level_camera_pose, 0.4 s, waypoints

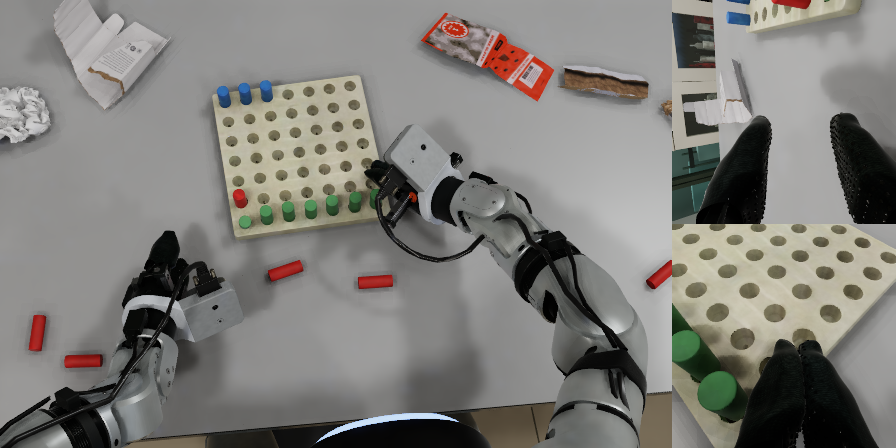R 47 940 402, -70 50 51, 59 -1 81, 0. L -175 909 293, 8 47 88, 15 87 -47, 30. Camera 963, 0 94 34, 100 0 0
R512735350430550551559499581000 L456727323508547588515587453030

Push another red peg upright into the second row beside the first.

R512737349431553550559500581000 L454726320503544590550577460030
